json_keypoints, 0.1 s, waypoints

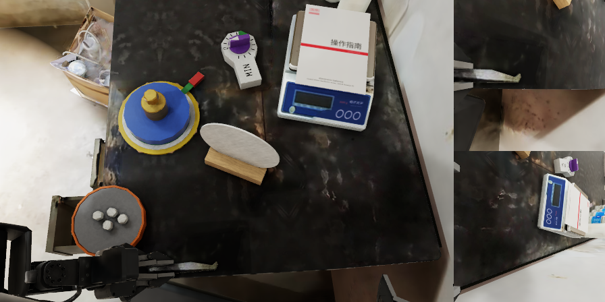R 251 -329 131, 78 20 -59, 25 -97 0, 107. L 159 68 19, 26 -66 -70, -93 -36 0, 16. Camera 155 -53 719, 35 9 -93, 25 -97 0
{"right": {"points": [157.2, -353.7, 201.9, 235.2, -268.2, 131.1, 267.2, -390.7, 131.7]}, "left": {"points": [128.1, 147.4, 103.4, 142.2, 61.1, 19.1, 175.9, 74.3, 19.0]}}

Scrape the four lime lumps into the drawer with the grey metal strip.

{"left": {"points": [127.8, 148.7, 102.5, 149.9, 66.3, 17.5, 168.5, 73.6, 17.6]}}
